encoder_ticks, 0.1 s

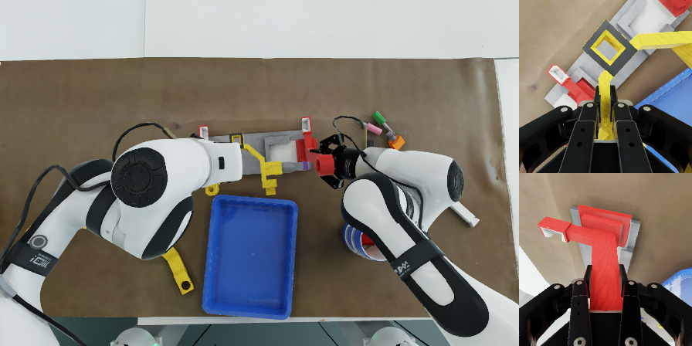R joints 25 7 -7 -124 54 149 58, 588 -146 113, 27 52 -81, -94 -6 -35, 35. L joints -23 6 -10 -109 1 133 14, 579 93 202, 25 -15 -96, -69 -72 -6, 11. Camera 459 2 858, 12 0 -99, -1 -100 0
2336,2133,1970,634,2665,3739,2706,35,1782,2112,1931,806,2058,3556,2204,11

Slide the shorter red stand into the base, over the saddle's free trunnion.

2334,2138,1970,638,2665,3737,2705,1,1782,2112,1931,806,2058,3556,2204,0
